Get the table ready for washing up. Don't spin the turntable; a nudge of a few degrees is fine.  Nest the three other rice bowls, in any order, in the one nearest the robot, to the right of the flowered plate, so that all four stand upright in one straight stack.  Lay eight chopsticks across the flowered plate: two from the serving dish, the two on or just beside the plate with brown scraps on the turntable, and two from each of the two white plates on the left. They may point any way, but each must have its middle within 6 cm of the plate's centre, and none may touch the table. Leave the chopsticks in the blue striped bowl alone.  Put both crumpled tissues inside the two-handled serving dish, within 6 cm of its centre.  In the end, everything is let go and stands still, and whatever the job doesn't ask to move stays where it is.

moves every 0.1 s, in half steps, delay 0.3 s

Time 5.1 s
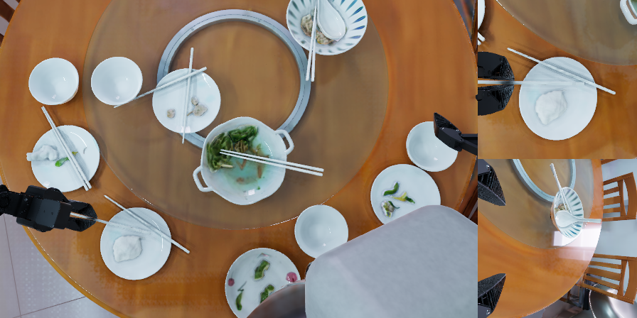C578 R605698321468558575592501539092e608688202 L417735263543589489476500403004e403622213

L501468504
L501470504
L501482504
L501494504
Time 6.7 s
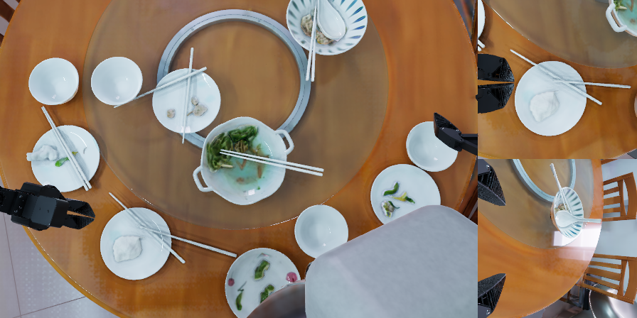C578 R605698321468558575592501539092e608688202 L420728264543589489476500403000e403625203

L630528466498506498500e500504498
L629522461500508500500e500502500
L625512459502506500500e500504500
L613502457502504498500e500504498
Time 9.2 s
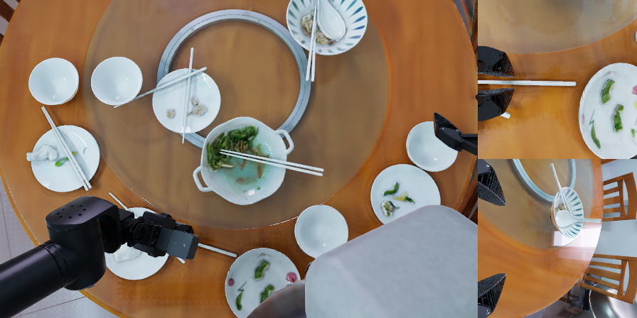C578 R605698321468558575592501539092e608688202 L471746250541590488472500404010e404624215

hold
L494490501
L490480503
L493480505
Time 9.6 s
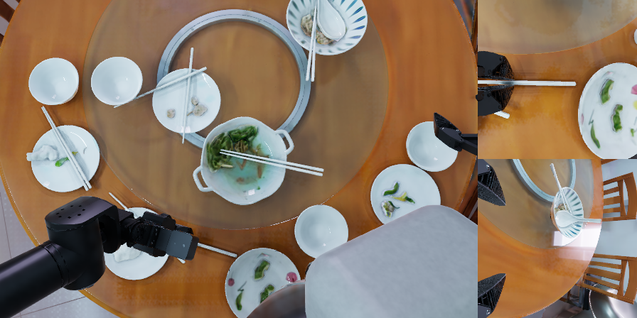C578 R605698321468558575592501539092e608688202 L471746250542590488471501404005e404624215

L499476504
L502470502
L503468505
L501468506
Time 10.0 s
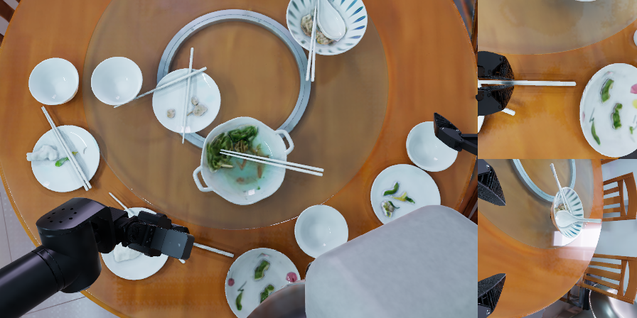C578 R605698321468558575592501539092e608688202 L469743250542590488472500404005e403625210

L501468506
L501466506
L501466506
L501470506
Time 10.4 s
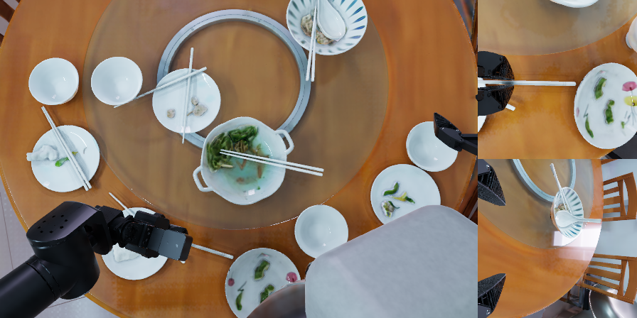C578 R605698321468558575592501539092e608688202 L469738250542590487471500404005e403626202

L501484506
L501494504
hold
hold
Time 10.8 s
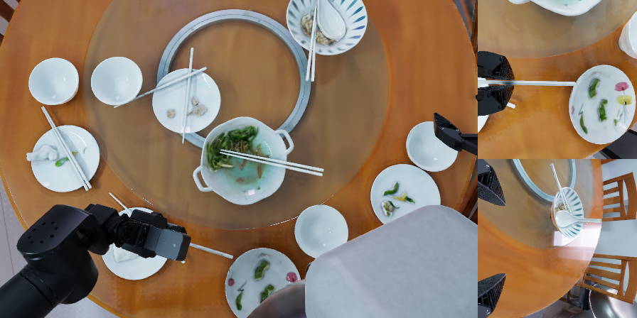C578 R605698321468558575592501539092e608688202 L469732250542590488472500404005e404627196

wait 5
L506498499e499498508
L524494499497502495496e497494524
L553488497496504487496e494488546
L574484494494506483496e495482566
L591480482489508480496e496478584
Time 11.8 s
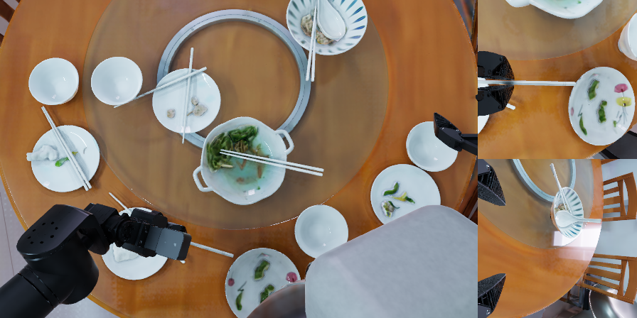C578 R605698321468558575592501539092e608688202 L470732251542590488472500404005e404627197

L602478476485506478496e502474601
L600478465482504481496e511468613
L599478455478502485496e522468620
L592482446473500488496e535468624
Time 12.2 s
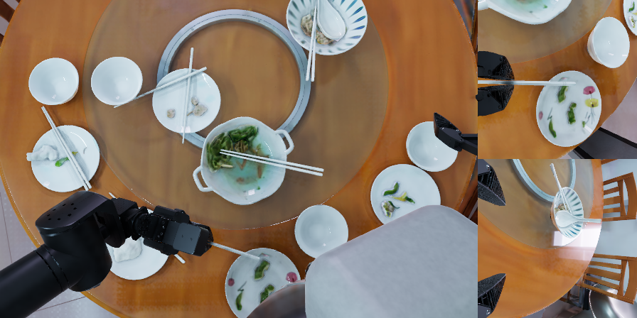C578 R605698321468558575592501539092e608688202 L486728250553582482470499405005e404624211

L581490441472498496496e547470624
L566498434471496502496e560472621
L552504434473494508496e569474615
L533514436475494517496e576478604
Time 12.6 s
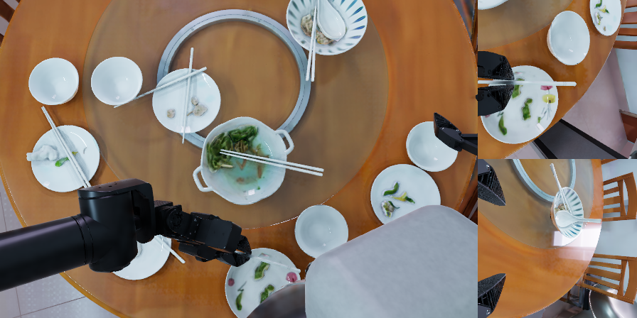C578 R605698321468558575592501539092e608688202 L507723242563572471471487405005e409617234

L518520440479496521496e578482590
L504524444483496522496e578486578
L494526453487496522496e572488563
L489524460491496521496e562492549
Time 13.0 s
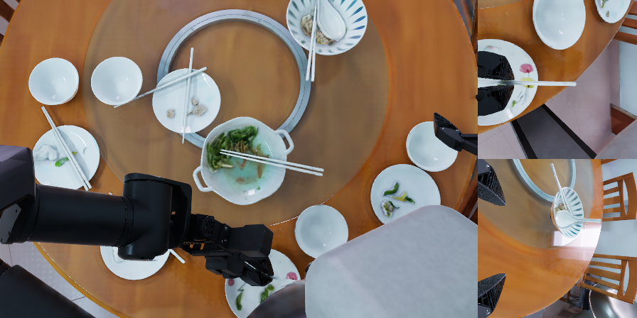C578 R605698321468558575592501539092e608688202 L517724231560571462479468408005e422612256

L488520472494498517496e548496535
L489512480497500510496e529498520
L495506491e513500508
L499502496
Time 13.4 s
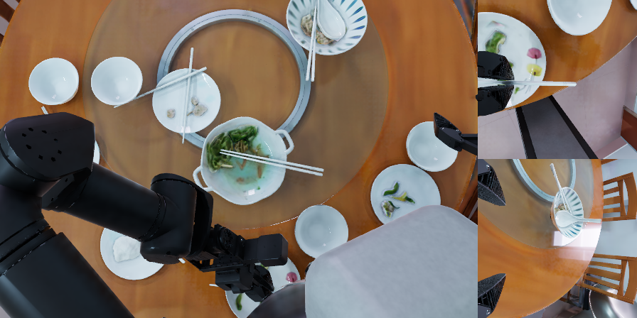C578 R605698321468558575592501539092e608688202 L516729223551575458488458410005e435610267

hold
hold
hold
L499512494
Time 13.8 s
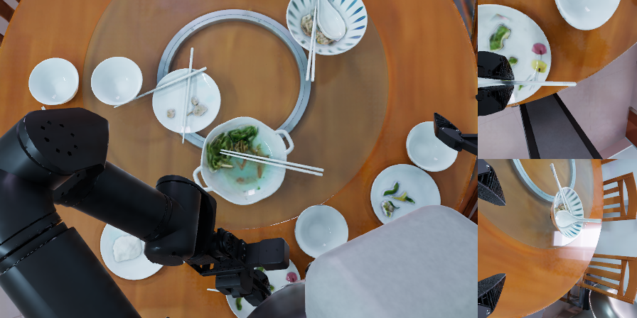C578 R605698321468558575592501539092e608688202 L515730221548576457489457410005e438610269

L498520488
L496526483
L497526481
L498520486
L498518488
L499520492
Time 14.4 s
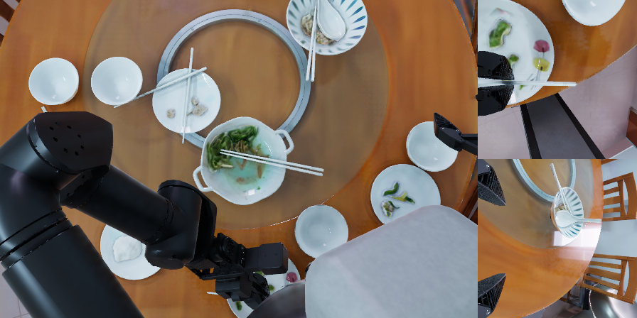C578 R605698321468558575592501539092e608688202 L515733219548576457489457410005e438614270

L497522490
L497522490
L499514494
L500504498500500500514
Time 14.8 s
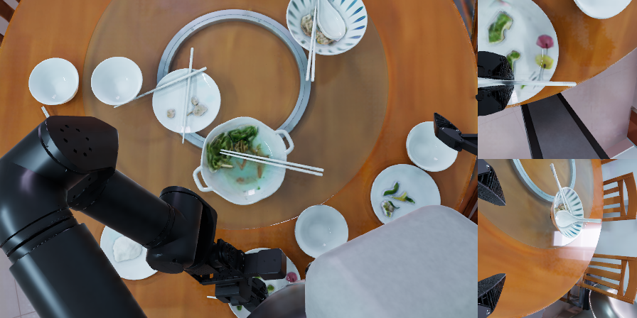C578 R605698321468558575592501539092e608688202 L515737216548576457489457410005e438618270

L500500502500500500510
L500500502500500500507
hold
hold
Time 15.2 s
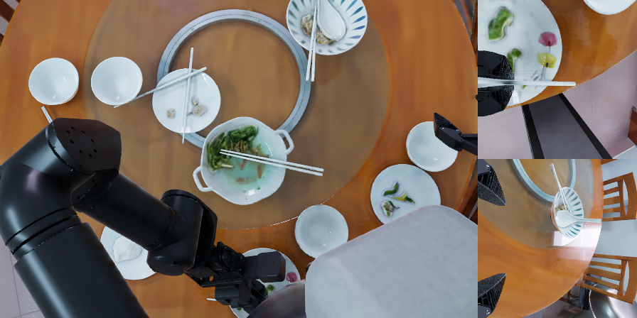C578 R605698321468558575592501539092e608688202 L514739215548576457489457411009e439621270

hold
hold
L501490506
L500480512
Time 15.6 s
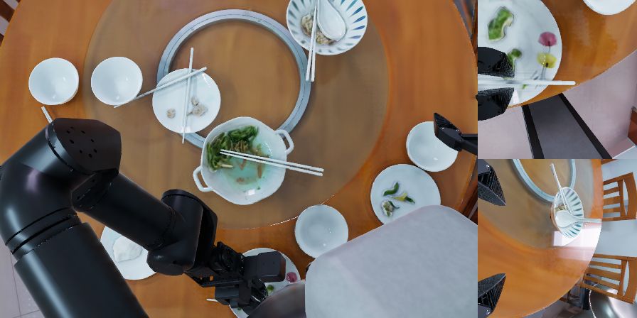C578 R605698321468558575592501539092e608688202 L515739215548576457489457411013e439620270

L502474514
L503480510
L503478510500500500531
L503474510500500500531
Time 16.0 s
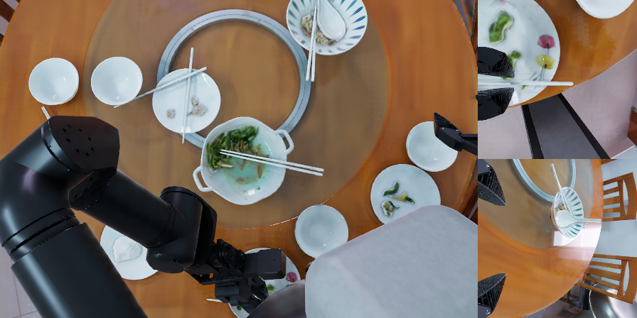C578 R605698321468558575592501539092e608688202 L515737217548576457489456411013e439618270

L502474514500500500523
L501486508500500500509
L499496504
L500498498
